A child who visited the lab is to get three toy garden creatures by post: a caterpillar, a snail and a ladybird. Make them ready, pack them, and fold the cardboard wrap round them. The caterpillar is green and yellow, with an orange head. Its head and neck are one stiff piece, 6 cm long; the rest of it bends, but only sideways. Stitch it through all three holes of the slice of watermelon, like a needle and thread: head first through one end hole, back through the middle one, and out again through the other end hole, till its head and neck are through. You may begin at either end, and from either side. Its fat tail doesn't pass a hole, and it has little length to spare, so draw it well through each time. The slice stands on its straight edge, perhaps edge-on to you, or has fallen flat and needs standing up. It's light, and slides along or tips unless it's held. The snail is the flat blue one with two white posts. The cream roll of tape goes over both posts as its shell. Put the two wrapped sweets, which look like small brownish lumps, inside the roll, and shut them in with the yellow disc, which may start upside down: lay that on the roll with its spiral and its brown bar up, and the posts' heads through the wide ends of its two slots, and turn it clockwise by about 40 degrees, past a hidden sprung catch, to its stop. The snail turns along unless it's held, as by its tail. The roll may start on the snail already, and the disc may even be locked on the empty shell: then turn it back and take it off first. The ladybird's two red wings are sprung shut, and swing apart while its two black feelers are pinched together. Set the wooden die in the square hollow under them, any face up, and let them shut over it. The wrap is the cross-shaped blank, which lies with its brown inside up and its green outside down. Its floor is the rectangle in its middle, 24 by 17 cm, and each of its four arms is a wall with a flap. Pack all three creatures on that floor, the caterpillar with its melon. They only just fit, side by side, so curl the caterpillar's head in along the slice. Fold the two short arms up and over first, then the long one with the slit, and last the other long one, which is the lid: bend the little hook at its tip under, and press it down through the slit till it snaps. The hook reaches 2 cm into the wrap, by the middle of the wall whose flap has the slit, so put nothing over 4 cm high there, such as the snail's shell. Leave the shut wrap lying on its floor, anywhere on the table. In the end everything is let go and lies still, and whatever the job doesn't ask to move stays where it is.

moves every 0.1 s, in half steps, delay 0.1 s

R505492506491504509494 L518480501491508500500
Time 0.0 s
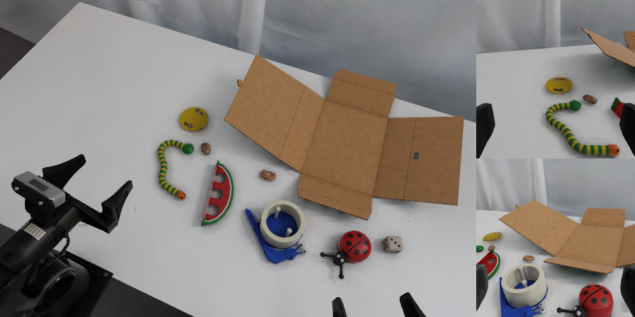C561 R546631267490514599599514508100 L438637323547521586587505452100

R510486513481510515494 L538460501484516498500
R518480525465518529490 L578438507470524502493
R522478534456524538492 L609430512460530505493
R523486542450528540488 L631442513458528508493
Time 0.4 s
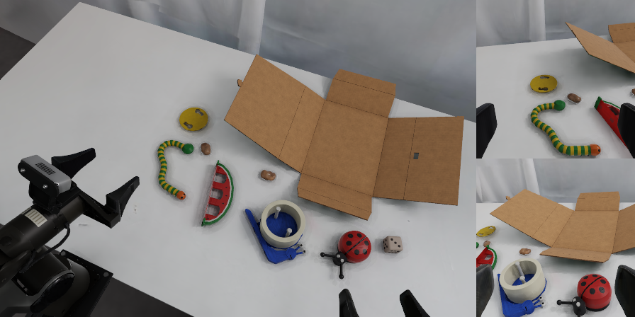C561 R548630270495527596597524499089 L446631323554532578582501443095

R522496545448530541491 L643458510460522509500
R528504547450534540487 L645480505466516513495
R535510548449538538491 L643490501473514514500
R540514550450542536490 L642506489478514514495
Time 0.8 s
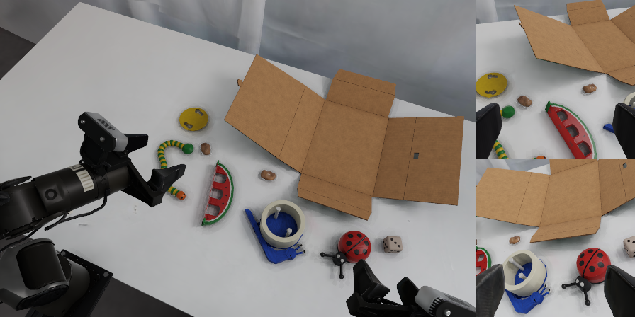C561 R553630278501557582584544468071 L472624324562553558572491432087

R543518551451542533493 L642516480482512515500
R545526552453544532489 L639528468484510514500
R547534551455546531492 L637536463489508514500
R550542548454548529492 L628544453491508513500
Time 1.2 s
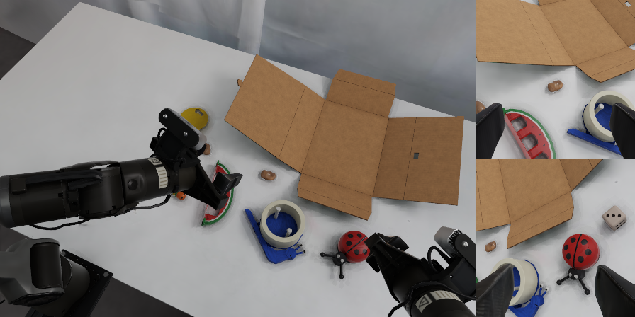C561 R559635287505579561563545437058 L496630320560565547568491427084

R552548547453550528495 L626548448492508512500
R554556542452550526500 L617556438494508511500
R555560539453552523500 L610560433497508512500
R557568534453552521500 L602566425499506512500
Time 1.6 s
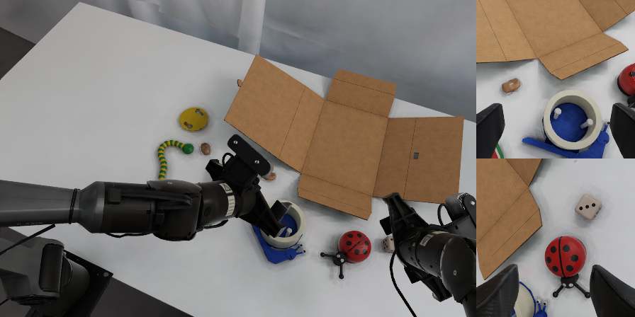C561 R566643294505592539538534414053 L514638311557571541565492424084

R559574528454554519500 L597570423500506511500
R552568518458548514500 L588576419501506508500
R544560511464540512500 L580580416501506508500
R533544505473530508500 L564570423502504505500
